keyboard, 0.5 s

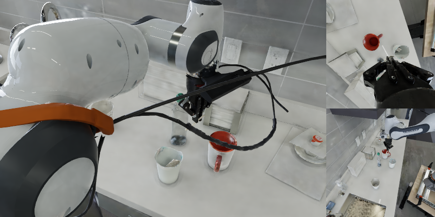R 104 549 581, 3 100 -1, -81 1 -58, 10. Camera 950, 0 66 75, 100 0 0

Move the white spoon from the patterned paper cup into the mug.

> d53 f1 s12 e9 x9
